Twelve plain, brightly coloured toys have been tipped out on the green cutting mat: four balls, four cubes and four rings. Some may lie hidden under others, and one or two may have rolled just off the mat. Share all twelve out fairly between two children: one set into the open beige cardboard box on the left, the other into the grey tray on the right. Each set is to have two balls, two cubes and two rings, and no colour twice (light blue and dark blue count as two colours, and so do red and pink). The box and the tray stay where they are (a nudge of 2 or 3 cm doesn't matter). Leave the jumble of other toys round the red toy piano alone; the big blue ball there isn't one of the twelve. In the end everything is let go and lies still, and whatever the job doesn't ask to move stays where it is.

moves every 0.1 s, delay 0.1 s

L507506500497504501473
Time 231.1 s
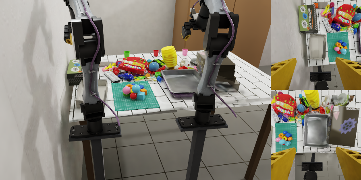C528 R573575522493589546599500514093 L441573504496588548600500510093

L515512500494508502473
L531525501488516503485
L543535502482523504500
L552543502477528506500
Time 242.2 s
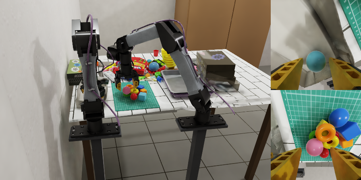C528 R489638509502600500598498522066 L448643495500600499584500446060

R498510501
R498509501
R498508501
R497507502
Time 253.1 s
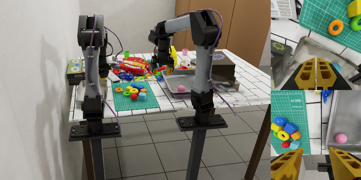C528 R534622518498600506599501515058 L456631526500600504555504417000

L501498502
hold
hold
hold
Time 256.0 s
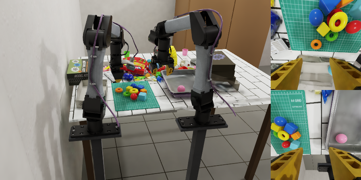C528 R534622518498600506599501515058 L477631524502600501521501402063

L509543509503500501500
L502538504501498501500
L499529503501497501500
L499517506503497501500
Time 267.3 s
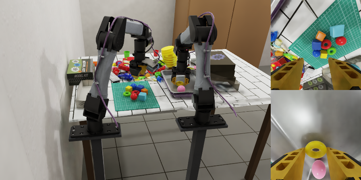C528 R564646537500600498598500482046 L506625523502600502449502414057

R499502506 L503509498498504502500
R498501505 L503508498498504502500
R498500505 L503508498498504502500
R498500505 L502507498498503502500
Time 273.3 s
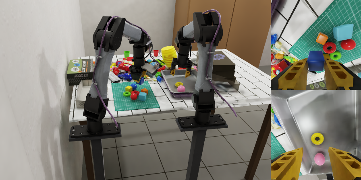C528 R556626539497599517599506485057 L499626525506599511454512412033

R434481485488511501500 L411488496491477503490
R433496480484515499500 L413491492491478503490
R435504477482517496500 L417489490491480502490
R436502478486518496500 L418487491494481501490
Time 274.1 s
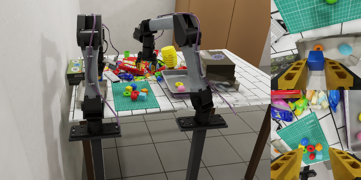C528 R509622533496600506595505471057 L446626526501600501501501400033

R454516494497515499500 L454535511505493501490
R479522492495512496500 L480542499500498500490
R497524491494509494500 L494540493497501499490
R505517494495507495500 L499525496
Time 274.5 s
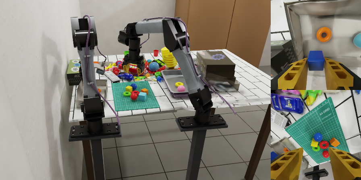C528 R497626530497600503592504462057 L436640525500600499509499400033

R506513496496505496500 L498514498500501500490
R505511498497504497500 L497506500
R505510498497503497500 L497502501
R504509498497503497500 L497501501
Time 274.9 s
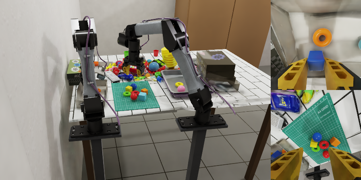C528 R498627529498600502592502460057 L436642525500600499509499400033

R503508499498503497500 L498501500
R503508499498502497500 L498501499
R503507499498501498500 L498501499
R503504500 L498500499
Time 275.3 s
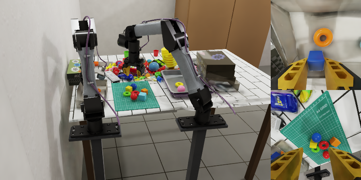C528 R498629529500600501591501459057 L436642525500600500508499400033

R503501500 L498499500
R502500500 L498499500
hold
hold
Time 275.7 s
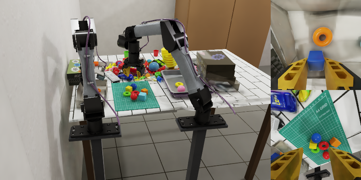C528 R498629529500600501591501459057 L436642525500600500508500400033

hold
hold
hold
hold
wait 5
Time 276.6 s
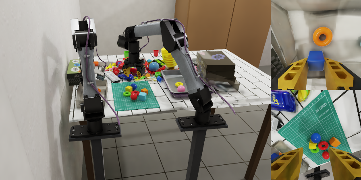C528 R498629529500600500591500459057 L436642525500600500508500400033

R493510507503500503500 L500499500500500500514
R486520514506500506500 L500499500500500500513
R490533510504500504500 L500499500500500500512
R495540505502500502500
R497535503
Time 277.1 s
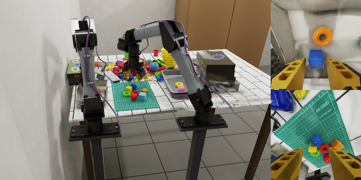C528 R498637528501600500591499459057 L436642525500600500508500400045

R497527503502500502500
R495517506503500503500
R494511506503500503500
R494508505503500502500
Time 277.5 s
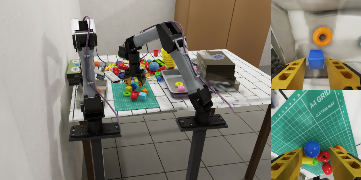C528 R499644527503600498591497459057 L436642525500600500508500400045

R495506505503500502500
R495505505503500502500
R496504506503500502500
R496503505503500502500
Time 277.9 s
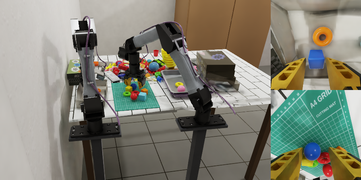C528 R499644527503600498591497459057 L436642525500600500508500400045

R496503505503500502500
R496503504502500502500
R497501504
R498500503
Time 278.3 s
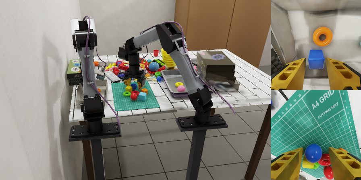C528 R499645528501600500591499459057 L436642525500600500508500400045

hold
hold
hold
hold
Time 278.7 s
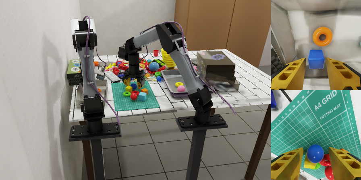C528 R498645529501600501591500459057 L436642525500600500508500400045

R500500499500500500460
R500500499500500500460
R500500499500500500462
R500500500500500500465
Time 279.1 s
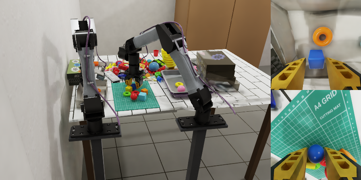C528 R498645529501600501591499459036 L436642525500600500508500400045

R500500500500500500465
R500500500500500500465
R500487500502500502490 L500487501504500501500
R500475500504500504490 L500475501508500502500
R504457503507502507490 L502457500513500503506
R508438505510504510490 L505444498516500504506
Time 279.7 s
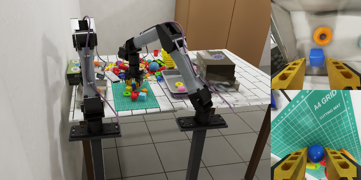C528 R499643528500600502591501459036 L435634526498600508508508401049

R528437518509510508490 L526453487509497501500
R548445531505517505490 L547468478500495498500
R568465536499522500490 L567489470492492495500
R576480534494523496490 L575500465488490494500
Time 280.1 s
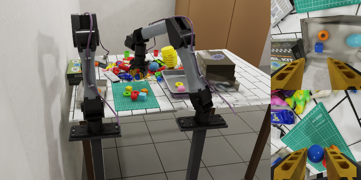C528 R514632539497600507582507444036 L449622523499599513508513401051

R573481531493522496490 L573502461488486496500
R568483530493520497490 L570500462489484497500
R569490528493520497490 L569498463492483499500
R571494526493520498490 L568498464494482500500
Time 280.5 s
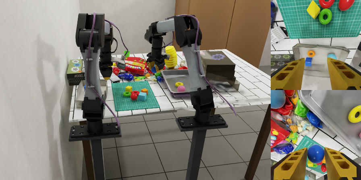C528 R534628551499600505568504427036 L470622514500600504514503401051

R569497537500519500490 L567499464496481500500
R565497552507519502490 L566499466498480500500
R548516537505514501490 L557506475501482499500
R533534520501509500490 L549512485503484497500
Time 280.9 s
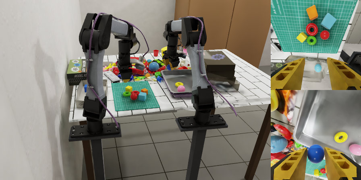C528 R558630564500600506549505413036 L492622504500600501523501403051

R515539502497503500490 L527519489501488499500
R502537494496500500490 L512524490499491500500
R500525496497499500490 L505521493499493501500
R499515498 L504516497500496500500
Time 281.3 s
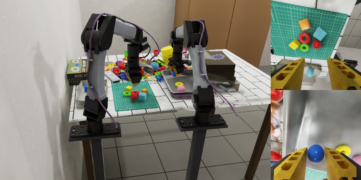C528 R562643561501600499546499411036 L497625500499600499531500405051

R499506502 L506510501501497499500
R499503501 L506509501
R499498503 L506509501
R499497503 L506509501
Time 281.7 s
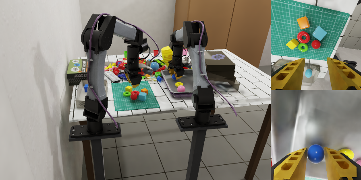C528 R562645561501600499546499411036 L497626500499600500533500406051

R499497503 L505508500
R499497503 L503507500
R499498503 L502504500
R499497503
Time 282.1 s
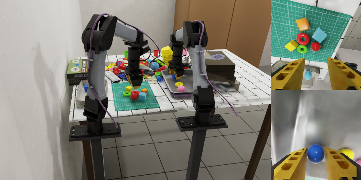C528 R562645561501600499546499411036 L498628500499600500534500406051

R499497502
R499498502
R499498502
R499498502
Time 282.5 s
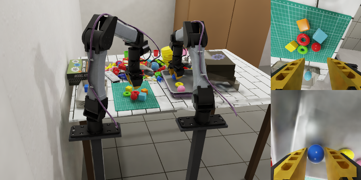C528 R562645561501600500547499412036 L498628500500600500534501406051

R499498502
R499498501
R499498501
R499498501
R499498501
R499498501
R499498501
R499498501
R499498501
R499498501
R500498501
R500498501
R499498501
R499498501500500500518 L507511509504500498500
R500498501500500500518 L514522518507500495500
R500498500500500500517 L511534513505500497500
L505540505502500499500
L502533501
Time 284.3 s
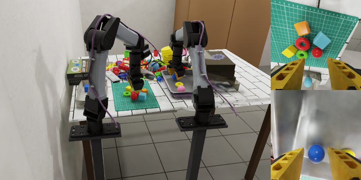C528 R562645561501600500547500412053 L500637501500600500533501406051

L501525501501499499500
L502515503
L502510503502499499500
L501506503
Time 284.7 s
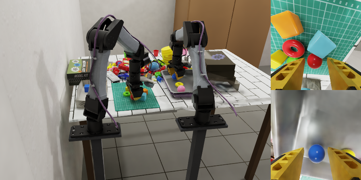C528 R562645562501600500547500412053 L499644499499600499533500406051

L501504503
L501503503
L501502503
L501502503
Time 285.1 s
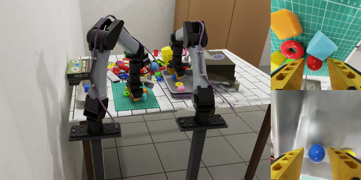C528 R562645562501600500547500412053 L499644499499600499533500406051

L501501503
L501501502
hold
hold
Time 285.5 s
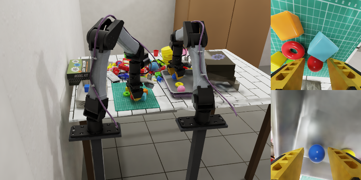C528 R562645562501600500547500412053 L499645500499600500533500406051

hold
hold
L500500500500500500460
L499500500500500500460
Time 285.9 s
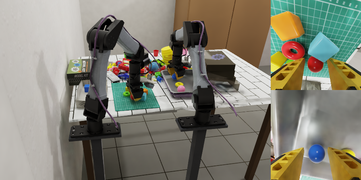C528 R562645562501600500547500412053 L499645500500600500534501406035

L499500500500500500466
L500500500500500500466
L500500500500500500466
R500486499502500501500 L499487500504501498490
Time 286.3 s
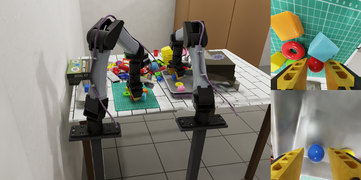C528 R562645561501600500547499412053 L499645500500600500534501406035

R500472498505500501500 L499474499507501496490
R497451498509499501516 L493453500513501493490
R493435498513497502516 L489435503518501490490
R479447485508480500508 L463444501511503496490
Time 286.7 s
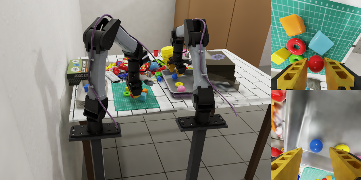C528 R561630561500600510549508413069 L499633501508599513534510407035

R466467474502465498500 L436463496501505504490
R457490464496452496500 L416487491490506509490
R455505458492446494500 L412495485486510510490
R458510456491444494500 L414494483487513507490
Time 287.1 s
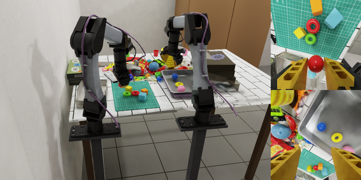C528 R548623554498599511578508437069 L477628502502599510537508408035

R460507458493444494500 L417493483489515504490
R460504459495443496500 L415494497498519504490
R460502459495443496500 L413495513506522504490
R460502459496443497500 L432515510506519503490
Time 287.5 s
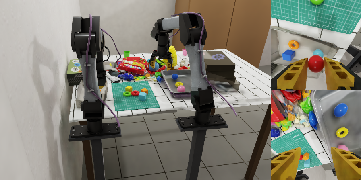C528 R530623540499600504600501497069 L445629500499600504532504405035

R460503459496443497500 L451535506504514502490
R461504459497443497500 L478541499500512501490
R461504460498443498500 L494539492497509499490
R461504461499442498500 L498523496499506499490
